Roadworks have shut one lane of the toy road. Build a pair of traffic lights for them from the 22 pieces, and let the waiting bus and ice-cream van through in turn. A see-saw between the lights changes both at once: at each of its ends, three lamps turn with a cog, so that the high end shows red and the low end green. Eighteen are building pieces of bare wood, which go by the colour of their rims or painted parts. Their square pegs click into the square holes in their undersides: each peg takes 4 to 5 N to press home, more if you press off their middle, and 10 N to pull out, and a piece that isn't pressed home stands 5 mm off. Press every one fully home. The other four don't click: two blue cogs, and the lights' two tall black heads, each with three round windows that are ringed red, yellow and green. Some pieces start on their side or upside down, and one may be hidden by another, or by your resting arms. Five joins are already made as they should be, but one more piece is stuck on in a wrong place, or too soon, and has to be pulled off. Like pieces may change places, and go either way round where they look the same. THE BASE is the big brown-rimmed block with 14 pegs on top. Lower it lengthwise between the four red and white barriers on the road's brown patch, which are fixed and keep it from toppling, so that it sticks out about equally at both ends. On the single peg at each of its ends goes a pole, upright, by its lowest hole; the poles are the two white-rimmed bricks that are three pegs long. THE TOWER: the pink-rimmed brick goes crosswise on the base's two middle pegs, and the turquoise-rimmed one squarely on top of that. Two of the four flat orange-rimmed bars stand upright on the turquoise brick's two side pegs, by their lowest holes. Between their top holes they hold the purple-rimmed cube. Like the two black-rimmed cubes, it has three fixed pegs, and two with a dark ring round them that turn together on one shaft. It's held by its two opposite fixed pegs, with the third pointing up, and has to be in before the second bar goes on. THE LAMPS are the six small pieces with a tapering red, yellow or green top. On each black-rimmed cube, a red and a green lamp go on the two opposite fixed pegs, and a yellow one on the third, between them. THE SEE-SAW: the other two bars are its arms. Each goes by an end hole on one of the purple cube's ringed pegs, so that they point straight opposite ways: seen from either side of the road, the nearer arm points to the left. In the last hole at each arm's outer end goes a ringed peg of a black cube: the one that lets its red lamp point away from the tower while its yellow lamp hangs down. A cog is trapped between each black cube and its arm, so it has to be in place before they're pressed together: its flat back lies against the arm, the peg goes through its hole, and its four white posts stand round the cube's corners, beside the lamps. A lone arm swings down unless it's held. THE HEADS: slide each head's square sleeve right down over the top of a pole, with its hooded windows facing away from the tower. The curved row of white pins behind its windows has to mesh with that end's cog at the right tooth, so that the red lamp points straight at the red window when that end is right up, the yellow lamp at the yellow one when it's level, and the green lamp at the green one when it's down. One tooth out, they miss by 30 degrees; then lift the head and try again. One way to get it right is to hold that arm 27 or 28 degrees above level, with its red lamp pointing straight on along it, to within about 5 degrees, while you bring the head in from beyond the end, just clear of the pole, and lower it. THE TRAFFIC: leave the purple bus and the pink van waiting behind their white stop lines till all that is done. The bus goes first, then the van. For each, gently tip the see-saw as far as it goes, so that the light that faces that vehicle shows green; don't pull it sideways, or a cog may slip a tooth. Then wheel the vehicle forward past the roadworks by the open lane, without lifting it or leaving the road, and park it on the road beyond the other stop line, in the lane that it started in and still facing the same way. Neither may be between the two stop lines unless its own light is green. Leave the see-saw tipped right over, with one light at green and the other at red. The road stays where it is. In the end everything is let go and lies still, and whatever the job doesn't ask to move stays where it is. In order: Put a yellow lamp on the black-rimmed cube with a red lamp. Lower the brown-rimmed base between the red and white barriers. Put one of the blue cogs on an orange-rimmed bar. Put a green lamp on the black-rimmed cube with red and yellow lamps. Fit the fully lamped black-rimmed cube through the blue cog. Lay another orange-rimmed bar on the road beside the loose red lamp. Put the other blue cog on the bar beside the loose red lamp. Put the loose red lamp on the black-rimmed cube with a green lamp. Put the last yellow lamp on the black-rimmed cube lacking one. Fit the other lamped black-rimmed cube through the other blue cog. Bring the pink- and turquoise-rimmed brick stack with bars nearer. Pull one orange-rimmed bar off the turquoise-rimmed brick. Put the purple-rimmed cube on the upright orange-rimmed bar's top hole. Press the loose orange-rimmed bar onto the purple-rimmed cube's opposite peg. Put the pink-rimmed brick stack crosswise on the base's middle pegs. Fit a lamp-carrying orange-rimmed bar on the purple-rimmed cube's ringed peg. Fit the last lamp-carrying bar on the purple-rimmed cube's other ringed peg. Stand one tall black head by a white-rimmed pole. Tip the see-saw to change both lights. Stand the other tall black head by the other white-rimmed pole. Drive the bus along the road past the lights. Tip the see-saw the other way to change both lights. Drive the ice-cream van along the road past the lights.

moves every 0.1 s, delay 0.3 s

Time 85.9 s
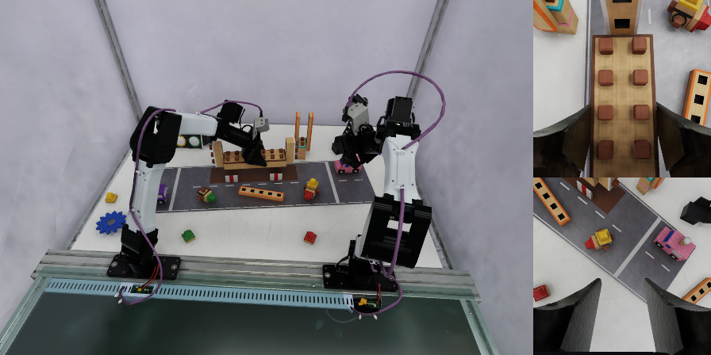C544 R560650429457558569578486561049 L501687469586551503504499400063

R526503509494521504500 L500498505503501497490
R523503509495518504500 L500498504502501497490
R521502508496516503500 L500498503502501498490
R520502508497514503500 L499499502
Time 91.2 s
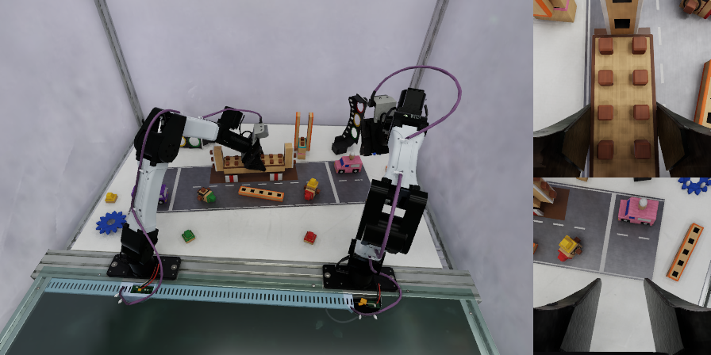C544 R576649434485563576598500519049 L501693471586551503504501400063

L501514500
L501510500
L501510500
L500510500
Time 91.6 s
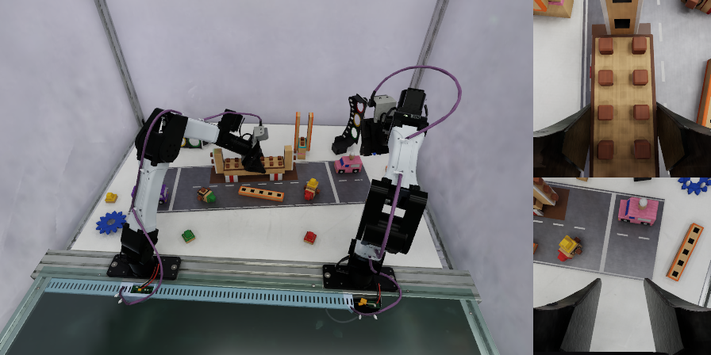C544 R576649434485563576598500519049 L501695471586551503503501400063

L500510500
L500510500
L500510500
L500508500
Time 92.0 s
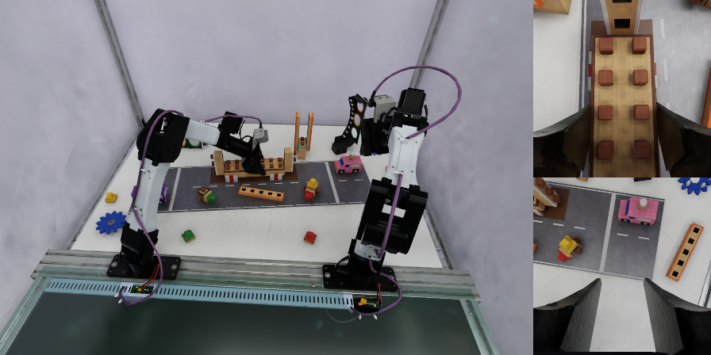C544 R577649434485563576598500519049 L501698471586551503503501400063

L500507500
L500505500
L500504500
L500503499
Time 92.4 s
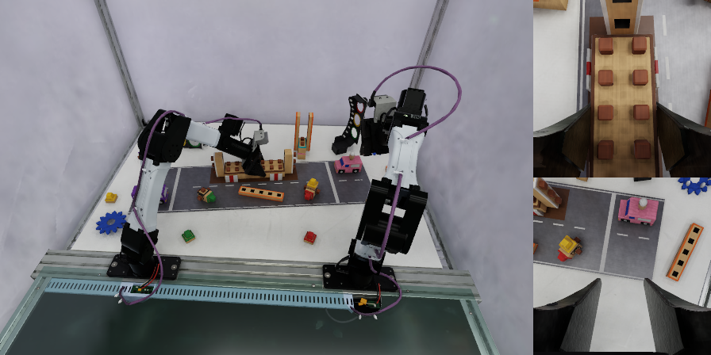C544 R577649434485563576598500519049 L501699471586551503503501400063

L500503499
L500503499
L500503500
L500503500
L500503500
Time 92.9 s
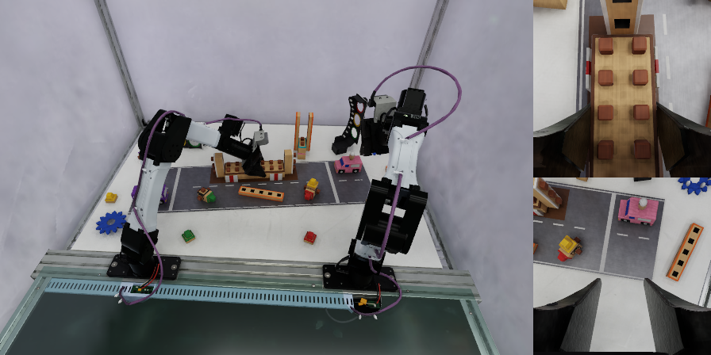C544 R577649434485563576598500519049 L501700471586551503503501400063

L500503499
L500503500
L500502500
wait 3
R499504493500500500522 L499500499
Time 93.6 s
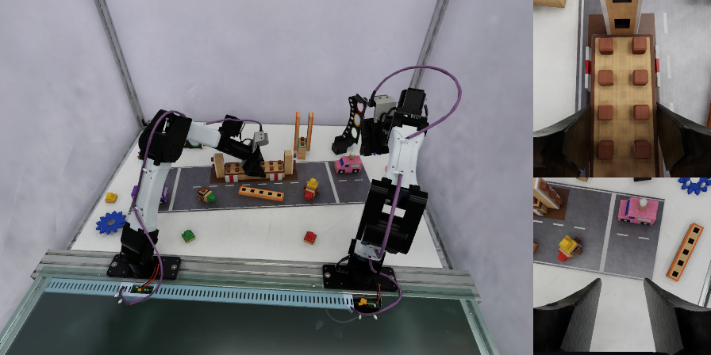C544 R577649434485563576598500519049 L501700471586551503503501400063

R498508487500500500522 L497501499
R502516486500501500517 L497501499
R505525486499501500500 L496502499
R513528502497501501500 L496501499
